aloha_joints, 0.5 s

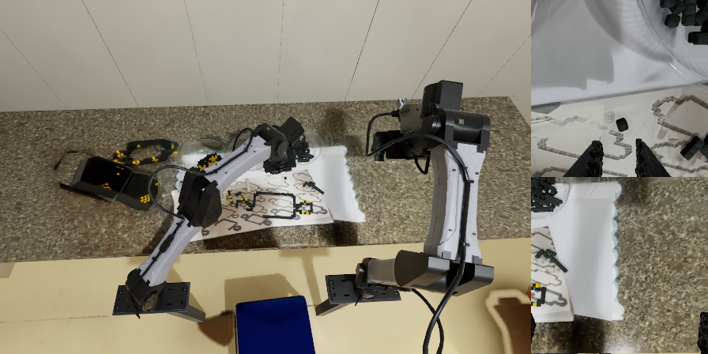R joints -13 78 100 -84 -5 -11, 281 -356 304, 47 -2 -88, -2 -100 1, 94. L joints -47 148 143 -68 -1 -51, 389 -98 60, 21 -20 -96, 5 -98 21, 22. Camera -125 -7 873, 51 -3 -86, -5 -100 1
[-0.819, 2.582, 2.492, -1.184, -0.014, -0.888, 0.23, -0.228, 1.358, 1.737, -1.458, -0.088, -0.193, 1.00]

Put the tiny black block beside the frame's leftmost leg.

[-0.825, 2.648, 2.585, -1.250, 0.004, -0.895, 0.22, -0.228, 1.358, 1.737, -1.458, -0.088, -0.193, 1.00]
